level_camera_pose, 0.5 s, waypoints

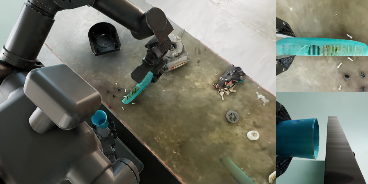R -202 999 237, -33 1 94, 94 0 33, 67. L 54 812 393, -8 100 2, -76 -7 65, 39. Camera 845, 0 93 36, 100 0 0
R450750309467501594594500533067 L514703348492600502424493565039

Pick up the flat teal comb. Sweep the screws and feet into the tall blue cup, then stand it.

R449750309467501594594500533026 L522706330497600495421500561000
